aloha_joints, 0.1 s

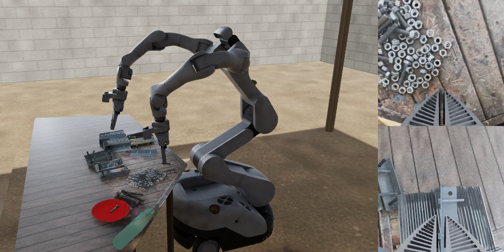R joints 60 -37 -136 -80 156 -36 -38, 622 -236 121, 26 -2 -96, -6 -100 1, 12. L joints -56 40 136 -98 -155 42 39, 412 172 43, -9 -4 -100, -22 -97 6, 6. Base. Camera 839 1794 854, -31 -89 -34, -94 33 0
[-0.969, 0.690, 2.368, -1.718, -2.706, 0.742, 0.680, 0.05, 1.053, -0.638, -2.368, -1.395, 2.723, -0.620, -0.659, 0.10, 0.000, 0.000, 0.000]

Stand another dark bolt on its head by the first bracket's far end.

[-1.012, 0.821, 2.372, -1.900, -2.550, 0.634, 0.638, 0.00, 1.053, -0.638, -2.368, -1.395, 2.723, -0.620, -0.659, 0.11, 0.000, 0.000, 0.000]
